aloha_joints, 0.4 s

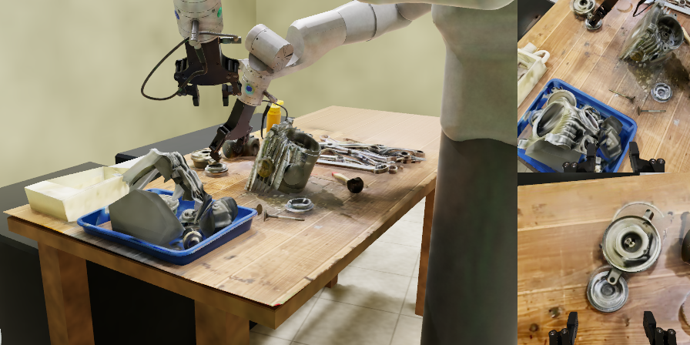R joints 63 14 -86 -72 124 13 -69, 537 -55 62, 46 -8 -88, -18 -98 0, 69. L joints 33 77 -33 -115 -40 36 -59, 360 272 242, 31 -59 -74, -88 -47 1, 36. Camera -85 950 373, 45 -84 -30, -88 -47 0
[0.568, 1.341, -0.579, -2.003, -0.705, 0.633, -1.038, 0.51, 1.098, 0.240, -1.497, -1.256, 2.159, 0.224, -1.208, 0.99]

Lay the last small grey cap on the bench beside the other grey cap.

[0.568, 1.341, -0.579, -2.003, -0.705, 0.633, -1.038, 0.51, 1.080, 0.184, -1.519, -1.105, 2.124, 0.246, -1.105, 0.99]
